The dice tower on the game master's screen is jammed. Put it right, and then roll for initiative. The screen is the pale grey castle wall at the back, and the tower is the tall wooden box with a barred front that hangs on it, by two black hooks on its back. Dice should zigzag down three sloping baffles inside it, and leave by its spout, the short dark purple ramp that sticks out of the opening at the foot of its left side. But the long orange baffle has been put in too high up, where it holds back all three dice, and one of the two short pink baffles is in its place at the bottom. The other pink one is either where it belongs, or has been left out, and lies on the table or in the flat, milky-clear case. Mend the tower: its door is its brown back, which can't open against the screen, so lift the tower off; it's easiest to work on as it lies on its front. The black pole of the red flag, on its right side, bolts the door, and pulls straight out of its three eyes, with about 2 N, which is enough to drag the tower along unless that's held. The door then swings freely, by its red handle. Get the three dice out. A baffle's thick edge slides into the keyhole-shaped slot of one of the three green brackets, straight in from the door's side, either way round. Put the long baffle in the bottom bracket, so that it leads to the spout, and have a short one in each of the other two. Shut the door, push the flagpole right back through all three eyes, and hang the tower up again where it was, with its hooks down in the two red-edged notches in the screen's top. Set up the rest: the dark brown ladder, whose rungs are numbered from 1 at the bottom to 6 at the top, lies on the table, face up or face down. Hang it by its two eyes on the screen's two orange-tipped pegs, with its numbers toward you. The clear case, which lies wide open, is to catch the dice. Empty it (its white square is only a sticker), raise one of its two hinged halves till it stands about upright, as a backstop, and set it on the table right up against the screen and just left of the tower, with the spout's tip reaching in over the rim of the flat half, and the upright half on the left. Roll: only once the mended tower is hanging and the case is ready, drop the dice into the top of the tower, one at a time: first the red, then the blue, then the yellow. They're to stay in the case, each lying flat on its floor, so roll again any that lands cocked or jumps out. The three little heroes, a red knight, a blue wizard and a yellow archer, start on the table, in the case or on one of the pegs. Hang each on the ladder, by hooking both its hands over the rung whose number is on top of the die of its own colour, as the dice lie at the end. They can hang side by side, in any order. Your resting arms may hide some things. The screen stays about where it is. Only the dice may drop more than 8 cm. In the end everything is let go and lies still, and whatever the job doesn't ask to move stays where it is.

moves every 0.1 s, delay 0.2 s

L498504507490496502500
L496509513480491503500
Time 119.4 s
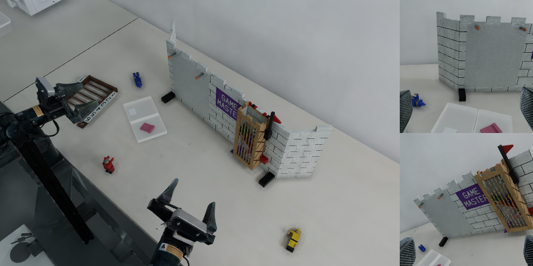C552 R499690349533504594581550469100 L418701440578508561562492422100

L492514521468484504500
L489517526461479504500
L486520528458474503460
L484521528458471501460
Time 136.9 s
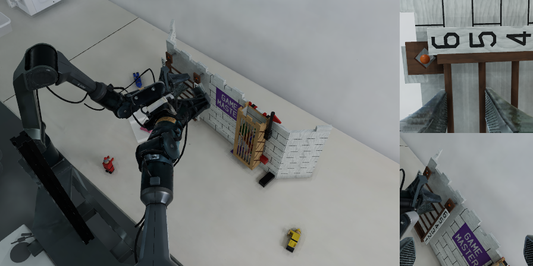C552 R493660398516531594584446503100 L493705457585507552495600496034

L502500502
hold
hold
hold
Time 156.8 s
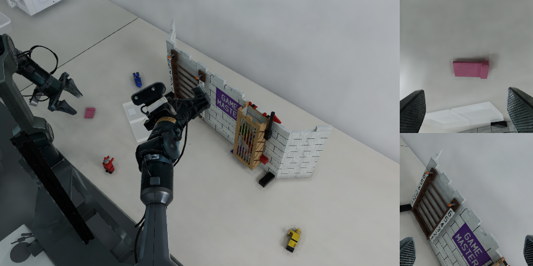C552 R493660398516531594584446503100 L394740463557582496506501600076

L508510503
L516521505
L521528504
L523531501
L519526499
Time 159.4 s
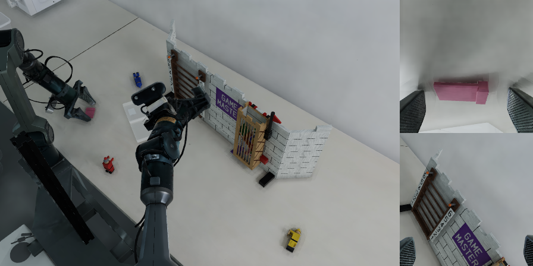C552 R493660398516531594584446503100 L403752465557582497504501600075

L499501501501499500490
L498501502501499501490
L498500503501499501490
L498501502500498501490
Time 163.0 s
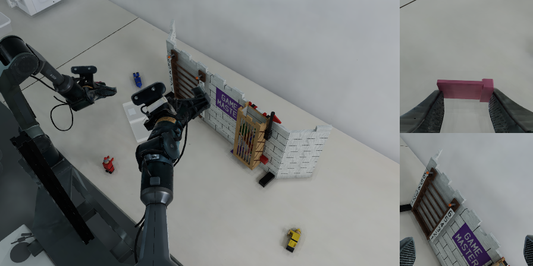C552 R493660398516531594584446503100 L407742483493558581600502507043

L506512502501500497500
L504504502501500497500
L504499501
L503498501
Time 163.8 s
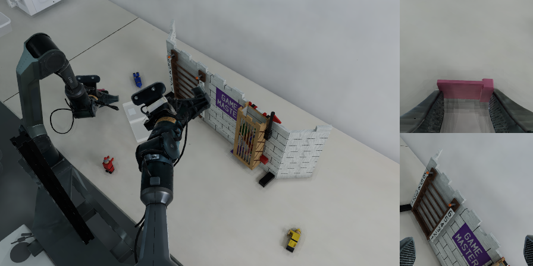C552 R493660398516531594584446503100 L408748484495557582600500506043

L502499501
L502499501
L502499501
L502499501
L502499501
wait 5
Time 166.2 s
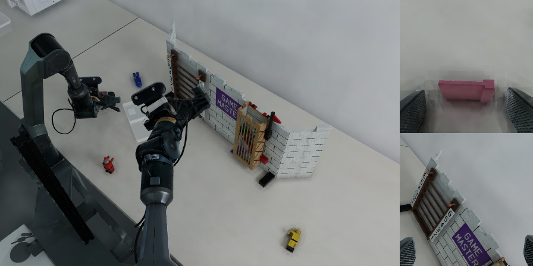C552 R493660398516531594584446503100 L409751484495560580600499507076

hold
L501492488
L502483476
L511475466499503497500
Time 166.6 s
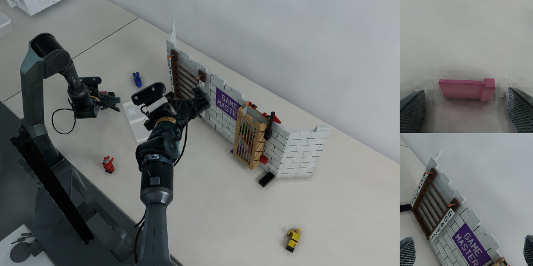C552 R493660398516531594584446503100 L409751483495560580600499507076

L518473462498505494500
L540480465495512487500
L559486470492519480500
L571488468490524477479
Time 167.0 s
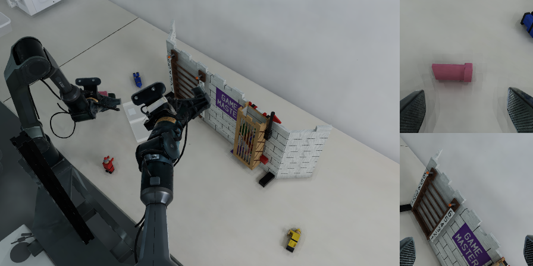C552 R493660398516531594584446503100 L416743473503561579600493502076

L578485464488527476479
L576481454487529478489
L571478447486530480500
L559476439486531486500
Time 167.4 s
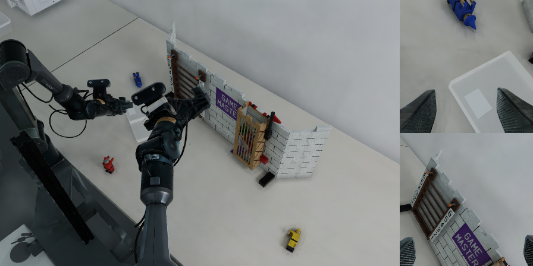C552 R493660398516531594584446503100 L438740462539565565592468478056

L549475434486532491500
L529472426489537502500
L512471419493542509500
L491476427500541516500
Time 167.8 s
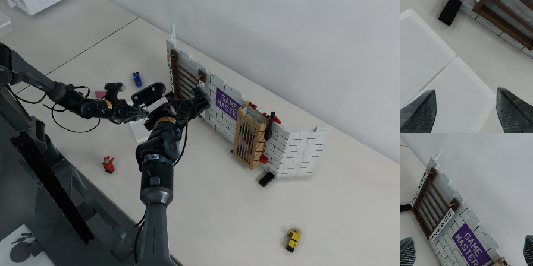C552 R493660398516531594584446503100 L455733442564568535575452455056

L485486452504529514500
L473490462510527518500
L464496465513530520500
L456500461515535523500
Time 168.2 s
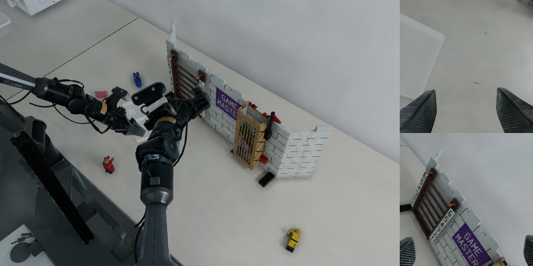C552 R493660398516531594584446503100 L452728423560579511560464428056

L452509464515538523500
L451513467514539522500
L457512474511535518500
L460512479509531515500
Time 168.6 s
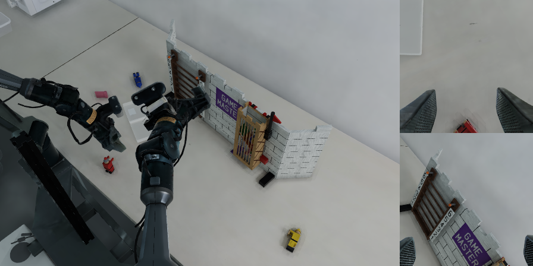C552 R493660398516531594584446503100 L437729411541591503532489406056

L469509486506524511500
L476507491505518508500
L486503495502511505500
L492501497501506502500
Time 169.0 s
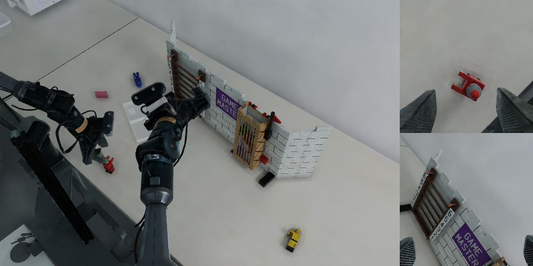C552 R493660398516531594584446503100 L427733405528596501504499400056

L495500498
L497500498
L497500498
L497500498
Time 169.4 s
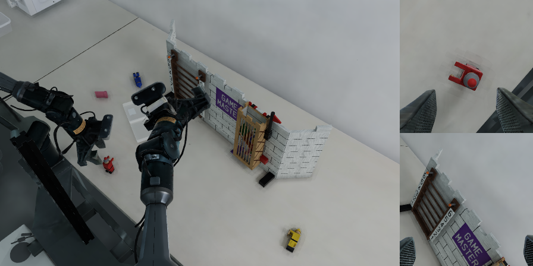C552 R493660398516531594584446503100 L426733405526597501500501400056

L497500499
L498500499
hold
hold
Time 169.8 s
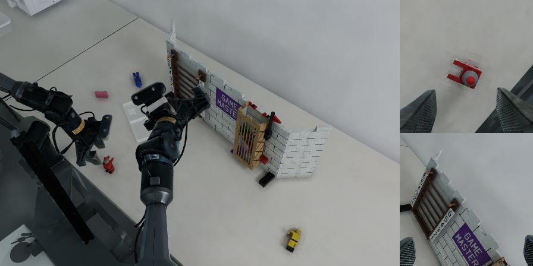C552 R493660398516531594584446503100 L425733405526597500499501400056

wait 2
L501500500498490503500
L502500500496481505500
L505499500494468508500
L507498499492460510500
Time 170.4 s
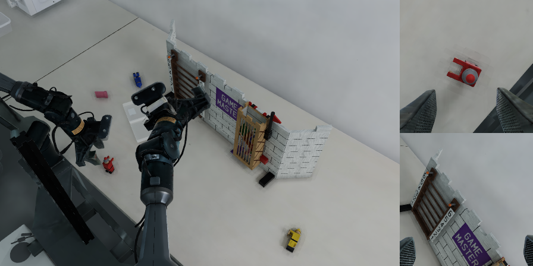C552 R493660398516531594584446503100 L425733405525597501505499400056

L508498499493455511500
L508499498493453512500
L508499499495454512500
L507499499496455512500
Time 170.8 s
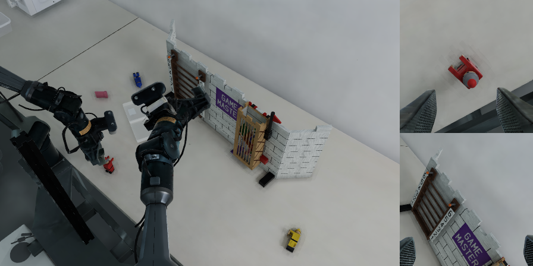C552 R493660398516531594584446503100 L427733404512599502548495412056

L505500500498461510500
L505500500499466509500
L504501501500475507500
L504500501500481505500
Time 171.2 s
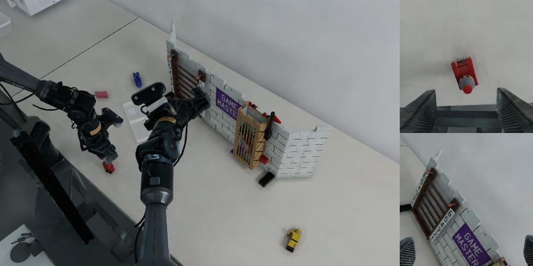C552 R493660398516531594584446503100 L428733403500600501581500441056

L503500501500488503500
L503500501500493502500
L503500501500496501500
L502500502
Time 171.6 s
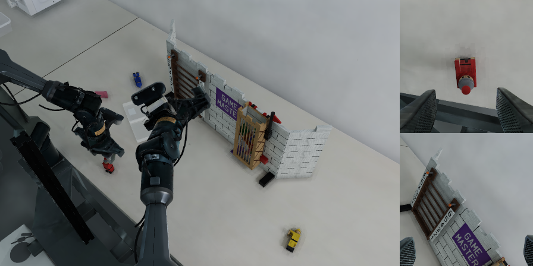C552 R493660398516531594584446503100 L429733403497600501588503453056

L502500502
L502500502
L502500501
hold
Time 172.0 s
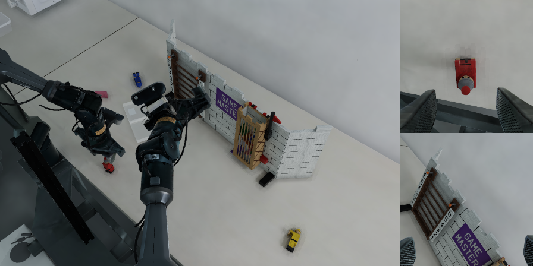C552 R493660398516531594584446503100 L429732403496600501589504455056

hold
hold
hold
L500513501500500498500
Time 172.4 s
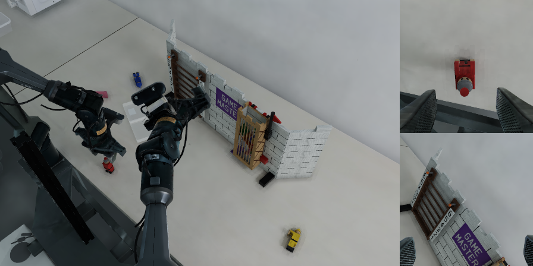C552 R493660398516531594584446503100 L429732403496600501590504456056

L500526501500500496500
L500535501500500496500
L502536500500500496500
L502529499500500497500
L502524499
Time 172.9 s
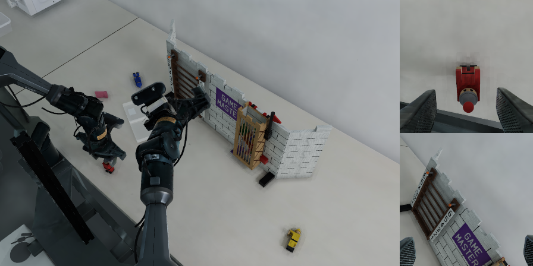C552 R493660398516531594584446503100 L428741404497600501590503456056

L501515499
L500508499
L500504499
L499503499
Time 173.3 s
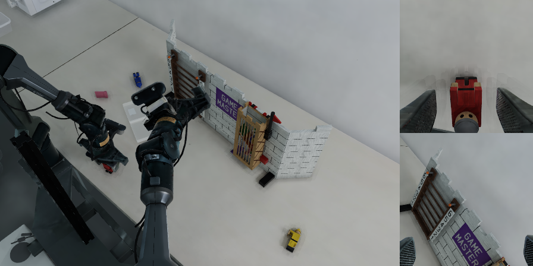C552 R493660398516531594584446503100 L429747404499600501590502457056

L499503499
L499503499
L499502499
hold
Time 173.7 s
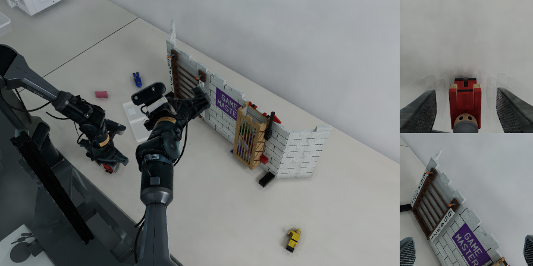C552 R493660398516531594584446503100 L429747404499600501590501457056

hold
hold
hold
L500500500500500500460
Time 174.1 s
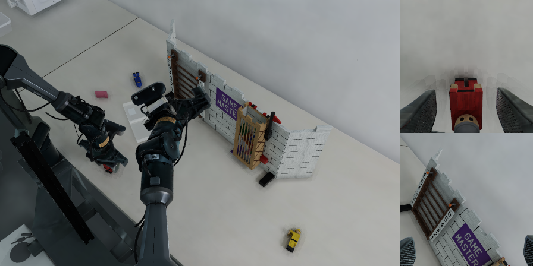C552 R493660398516531594584446503100 L429747404499600501590501456056

L500500500500500500460
L500500500500500500460
L500500500500500500477
L500500500500500500480
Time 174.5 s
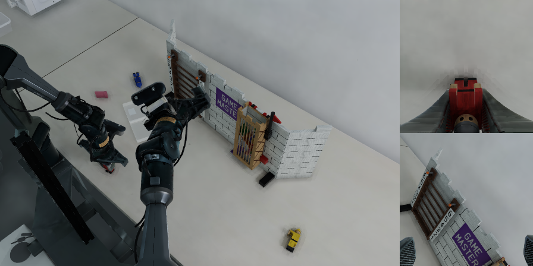C552 R493660398516531594584446503100 L429747404499600501590501456022

L500500500500500500480
L500500500500500500480
L500486501
L501472502
L516466519500498500490
L530467536500496500490
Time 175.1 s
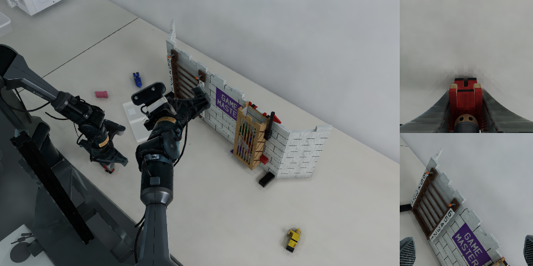C552 R493660398516531594584446503100 L429745404500600501590501456021

L538474556501495499490
L537481566501495500490
L529487574501495501490
L523489578501495501490
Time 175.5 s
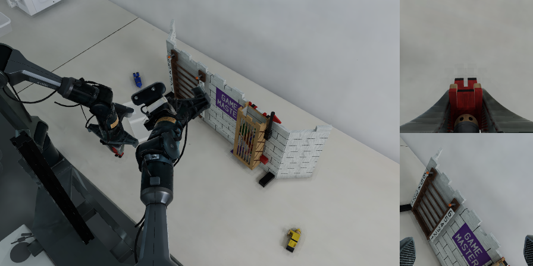C552 R493660398516531594584446503100 L440736418501600500593499464021

L512490581501496501490
L505491583501496501490
L495493583501497502490
L489494582501497502490
